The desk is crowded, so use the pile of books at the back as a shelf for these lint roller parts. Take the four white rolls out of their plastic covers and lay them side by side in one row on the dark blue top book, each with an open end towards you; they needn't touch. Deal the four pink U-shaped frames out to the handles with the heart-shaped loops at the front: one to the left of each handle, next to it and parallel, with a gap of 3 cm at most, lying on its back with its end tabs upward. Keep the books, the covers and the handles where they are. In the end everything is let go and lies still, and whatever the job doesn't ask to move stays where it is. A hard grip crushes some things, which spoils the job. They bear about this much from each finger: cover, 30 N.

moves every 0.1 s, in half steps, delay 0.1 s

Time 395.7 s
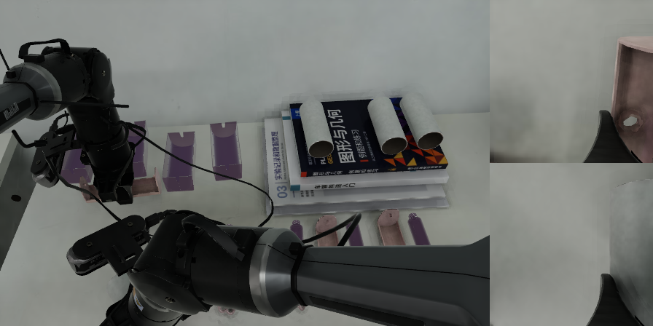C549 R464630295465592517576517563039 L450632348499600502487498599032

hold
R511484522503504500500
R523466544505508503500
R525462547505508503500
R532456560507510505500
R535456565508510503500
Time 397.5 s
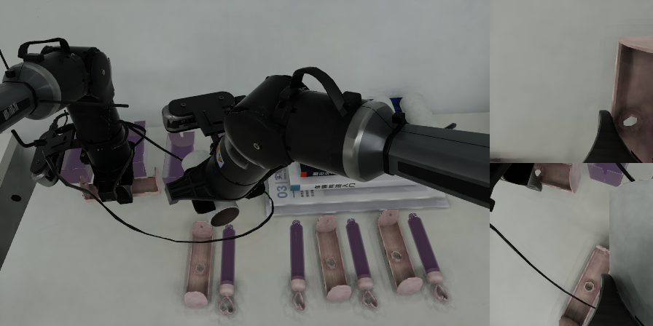C549 R485614331469588535589515542039 L451632348499600503489497599032

R564506569505514493500 L557490490505546503500
R566506569503514492500 L558488487507550502500
R568506568503514492500 L556488485508552503500
R571504566503512492500 L553490485508552503500
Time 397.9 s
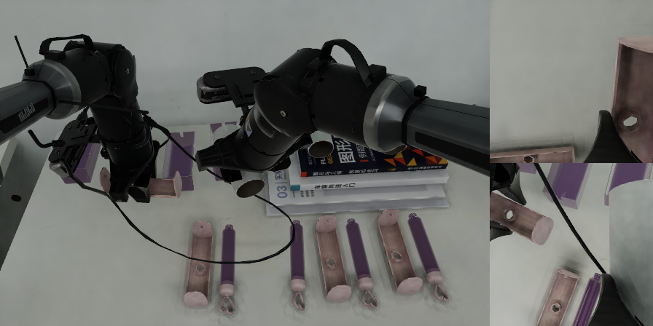C549 R494613342473588539593513534039 L460629346500600505513495599032

R571504563503512492500 L555492484508552503500
R573504561503512492500 L555496484508552503500
R573504559503514492500 L555500484508550503500
R576506556503514492500 L555504484507550505500
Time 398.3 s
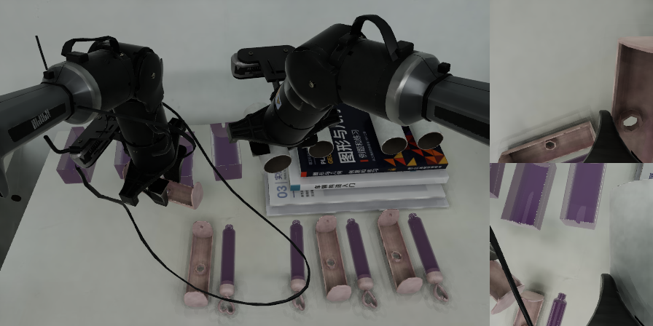C549 R504612352478588543596511526039 L468627342501600508540492591032

R577506555503514492500 L554508482505550503500
R579508553502514490500 L554510479505552503500
R580508552502514490500 L554510479505552503500
R580516549499514490500 L555510478507552505500
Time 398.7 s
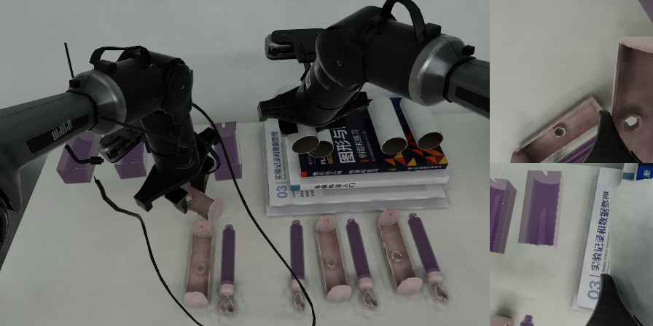C549 R516612360485587546598508518040 L477627338502600510564491577032

R582524548499514490500 L554510477507552505500
R581534546496512490500 L553514475505552506500
R578542543495512488500 L553518475504552505500
R574550539492510488500 L553526475502552506500
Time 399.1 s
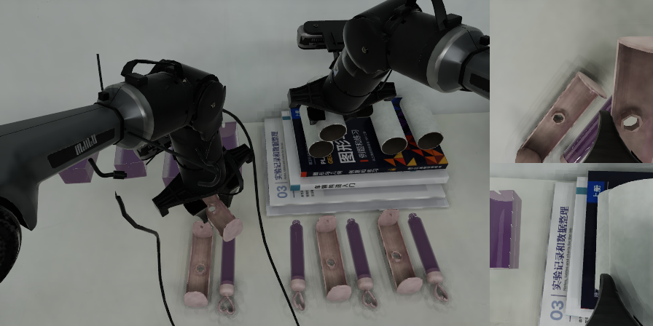C549 R527614368491588546599505509040 L485628334503599511583491555032

R571554536492510488500 L551534474501552507500
R560556529488508489500 L550540472501550507500
R550558523485508492500 L549542471501550507500
R532554512485504495500 L546540470501548507500
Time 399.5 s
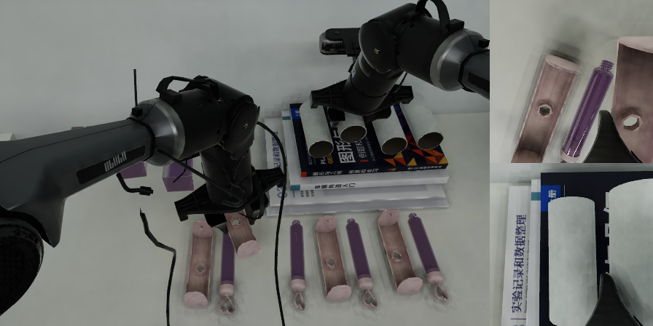C549 R537621373498591542600501503040 L493631329504599510595493530032

R518552505486500496500 L543538473501544507500
R508542501489498496500 L539536474500540506500
R507534502493498498500 L534534475500536506500
R507524502 L527538479495530504500
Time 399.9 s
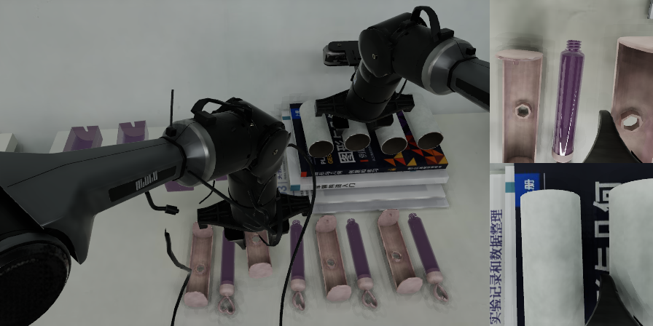C549 R539628374500593537600499502040 L499635324503600509600496508032

R507518502 L524540482493526504500
R507514502497500500514 L511546491489516502500
R507514502497500500511 L506548498487506501500
R507512502499500498506 L503542500489500499500
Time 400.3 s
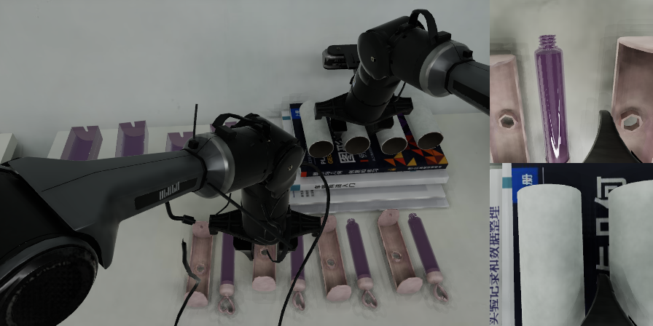C549 R539629374500593536600500502047 L501640322502600505600499494032

R507512502 L501536502492498499500
R504490499 L501524504
R503466497503498497500 L501518504
R505436493510500499500 L503512503499500498514
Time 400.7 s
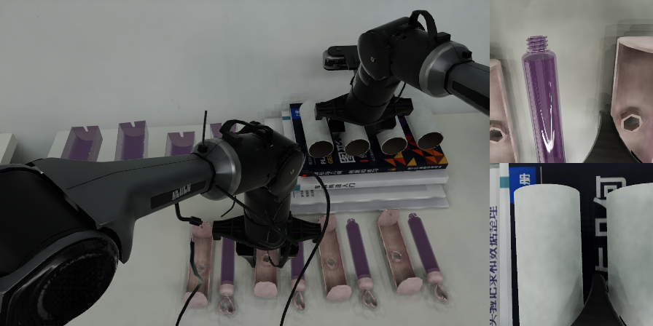C549 R540629374500594535600499502050 L501644322501600501600499494032

R509414489514500501500 L501512502499500498509
R508422491514500501500 L501512502
R524430485513502499529 L501510502
R542440479510504499529 L500508500
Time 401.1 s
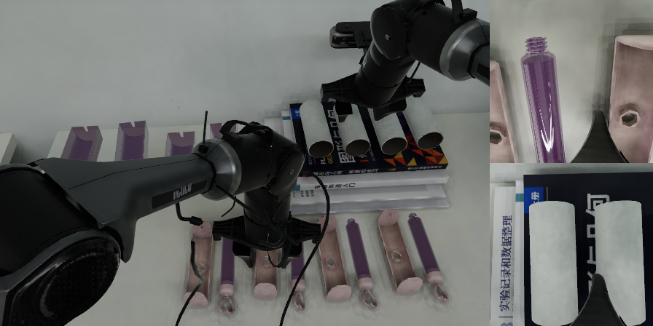C549 R541618373499591541600500502057 L501645322501600500600499494041

R545450479507504499516 L501504502
R549450481508504501500 L503478500504500499500
R551454476507502499500 L503454497510500499500
R550456472506502500500 L497426503521500497500
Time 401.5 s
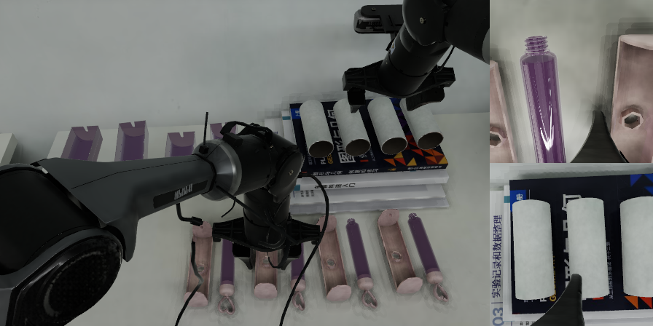C549 R548610369500590543600500500079 L501645322502600500600498495041

R550460472507504502500 L488410505530500498500
R537468478507502502500 L487426503527500500500
R536472477507502502500 L470438511523498499539
R539470471506502500500 L451448517516496497539
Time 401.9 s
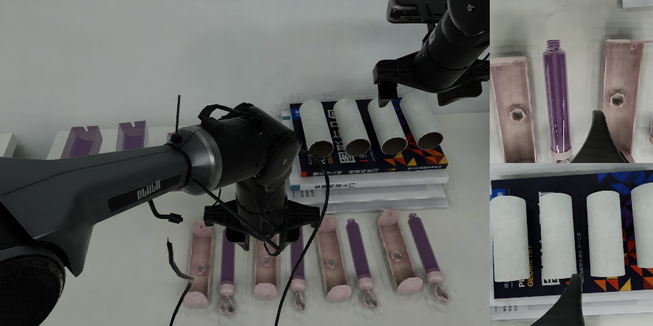C549 R556604365501589545600500498079 L500633323504599513600497495048

R533474477 L452460515511496498524
R534472472506504500500 L442460519509496498505
R539472466507504502500 L435460517509498498500
R529480475504502502500 L425458515509496498500
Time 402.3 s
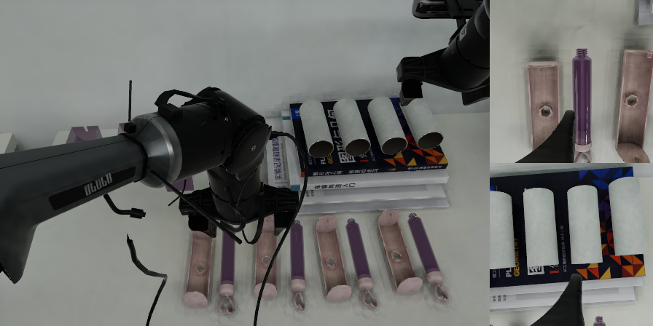C549 R562600360502589546600500496079 L493626325505598518600495498079

R515486490 L424456514510496496500
R502492499 L450470507507498496500
R499496498 L456474504506498498500
R499496498 L456476501506496498500
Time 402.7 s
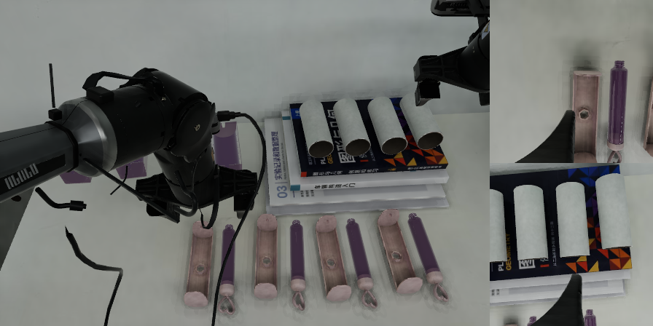C549 R565598358502588547600500495079 L481620328506597522600494500079

L455476500506498498500
L467482499506498498500
L473484500
L477486499503498497500
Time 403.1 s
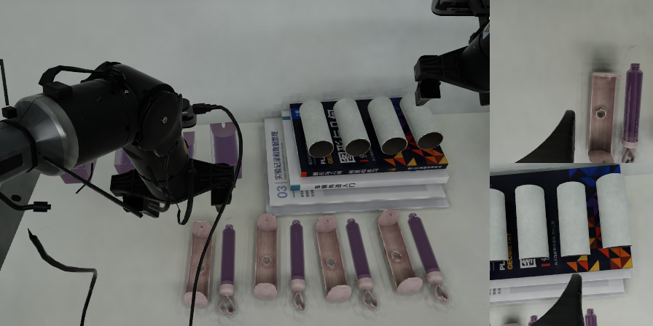C549 R565598357502588547600500495079 L475617328506597524600493502079

L477486499
L479488497504498499500
L480490496
L482490495
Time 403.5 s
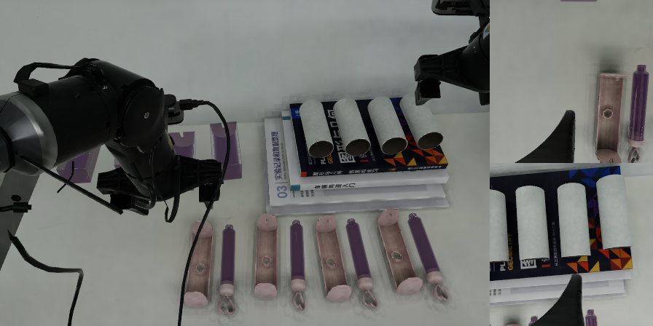C549 R565598358502588547600501495079 L472616328507597525600492503079

L482488497
L483490499504500499500
L490492498
L495496497
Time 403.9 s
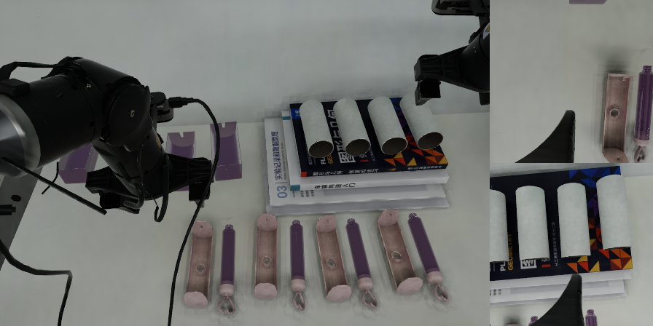C549 R565598358502588548600501495079 L469615328507596526600492503079

L499496498
L499496498
L499496498
L499496498
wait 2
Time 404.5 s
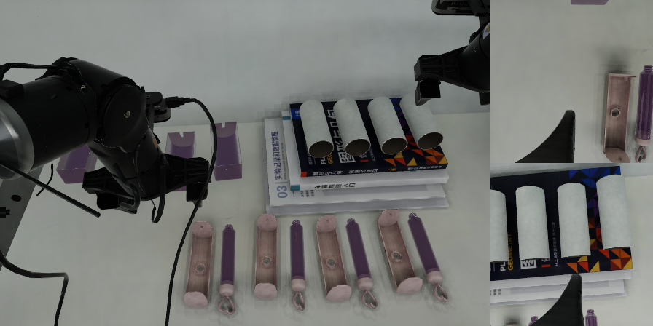C549 R565598358502588548600501495079 L469614328507596527600492503079

hold
hold
hold
hold
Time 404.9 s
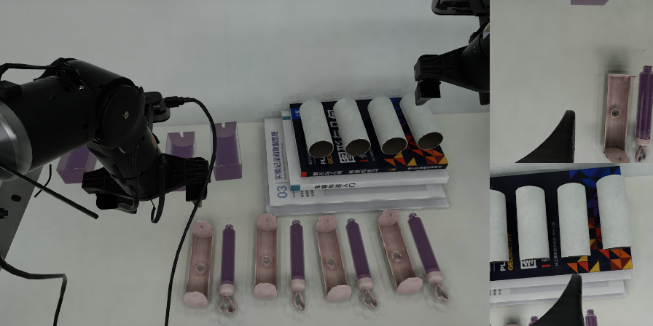C549 R565598358502588548600501495079 L469614328507596527600492503079

hold
hold
hold
hold
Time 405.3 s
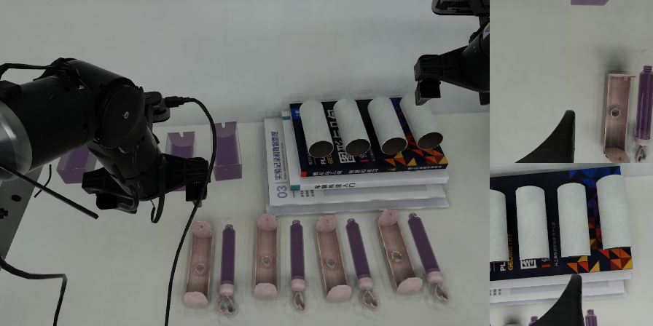C549 R565598358502588548600501495079 L469614328507596527600492503079

hold
hold
hold
hold
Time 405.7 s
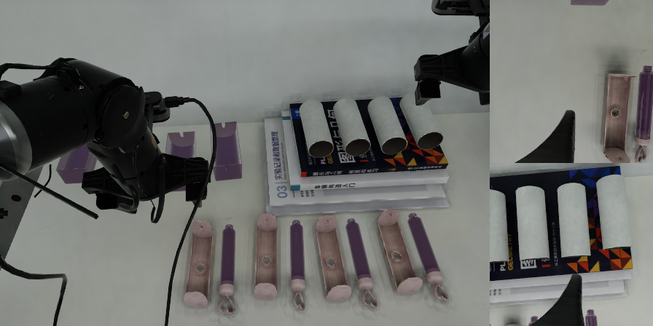C549 R565598358502588548600501495079 L469614328507596527600492503079

done
